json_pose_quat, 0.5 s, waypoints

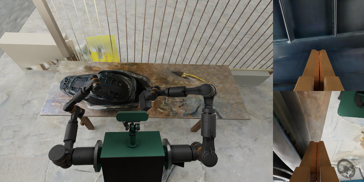R 373 -55 136, -1 38 -93, -100 -8 -2, 0. L 483 243 131, 8 -3 -100, -30 -96 0, 0. Camera -139 6 1196, 53 -4 -85, -3 -100 2
{"right": {"position": [0.373, -0.055, 0.136], "rotation": [0.139, -0.721, 0.665, 0.133], "gripper": 0.000}, "left": {"position": [0.483, 0.243, 0.131], "rotation": [0.007, 0.988, -0.150, 0.042], "gripper": 0.000}}

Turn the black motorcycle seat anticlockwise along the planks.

{"right": {"position": [0.399, -0.072, 0.136], "rotation": [0.139, -0.734, 0.651, 0.138]}, "left": {"position": [0.481, 0.234, 0.131], "rotation": [0.005, 0.988, -0.151, 0.038]}}
